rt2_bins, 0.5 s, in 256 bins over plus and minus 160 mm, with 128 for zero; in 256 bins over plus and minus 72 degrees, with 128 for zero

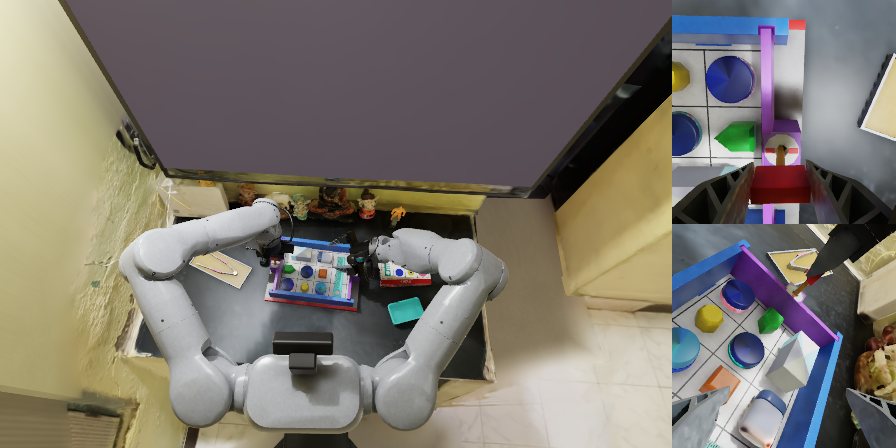R 420 -56 131, 15 81 -57, 77 27 58, 69. L 420 133 110, -2 -1 -100, 8 100 -1, 31. Camera -88 -43 1285, 48 -2 -88, 1 -100 2

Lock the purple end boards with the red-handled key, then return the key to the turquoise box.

0 95 77 118 112 137 116 0 125 103 163 128 128 128 193
